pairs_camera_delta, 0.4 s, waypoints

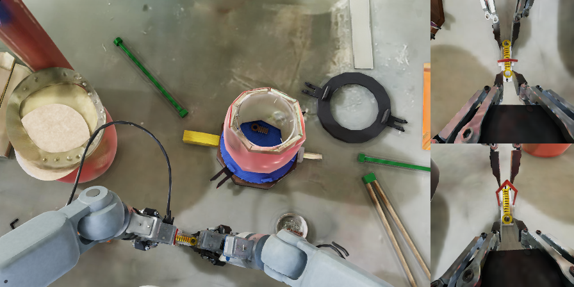R -53 240 1211, -66 4 75, 19 -96 22, 26. L -119 220 1182, 34 30 89, -22 95 -23, 19. Camera 1247, 0 -23 -97

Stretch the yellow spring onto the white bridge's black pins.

R: position x=-1 y=+1 z=+0 rotation rx=-0.1 ry=+0.0 rz=-0.4 grip=-26 | L: position x=-12 y=-2 z=+0 rotation rx=-0.3 ry=+0.5 rz=-0.1 grip=-19
